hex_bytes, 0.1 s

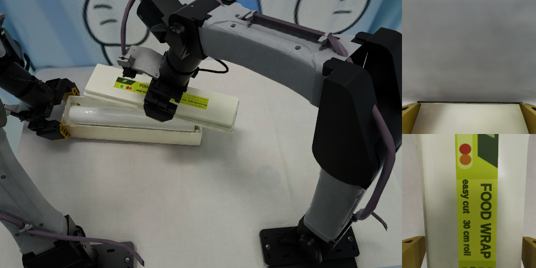R -62 509 347, -35 93 9, 23 -1 97, 79. L -293 618 347, 38 92 -4, 7 2 100, 80. Camera 637, 4 89 45, 100 -4 0

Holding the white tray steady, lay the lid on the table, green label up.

77184D7CA7CE7F088545080080080080080080031C
